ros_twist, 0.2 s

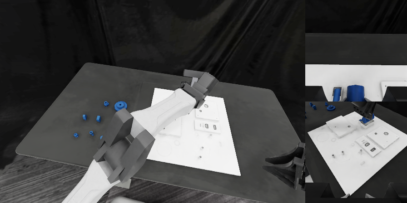R 287 -334 116, 48 64 -59, 79 -61 -2, 30. L 553 -80 53, 79 1 -62, 2 -100 0, 30. Camera 128 34 548, 61 6 -79, 17 -98 5

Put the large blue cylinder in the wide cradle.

right_twist: {linear: {x: 0.000, y: 0.000, z: 0.000}, angular: {x: 0.00, y: 0.00, z: 0.00}}
right_gripper: {position: 0.030}
left_twist: {linear: {x: 0.000, y: 0.002, z: -0.049}, angular: {x: 0.00, y: 0.00, z: 0.00}}
left_gripper: {position: 0.000}
